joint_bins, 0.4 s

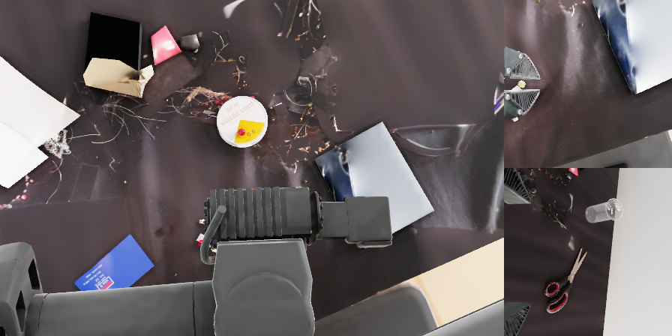R joints 26 -13 -31 -155 -4 72 43, 369 -318 216, 76 25 -59, 30 -95 -2, 108. L joints -47 21 -103 -119 -54 88 -90, 242 18 23, 0 0 -100, -96 26 0, 15. Camera 162 52 850, 20 -6 -98, -30 -95 0

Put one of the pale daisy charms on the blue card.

128 128 128 128 128 128 128 255 133 129 131 131 129 124 133 37
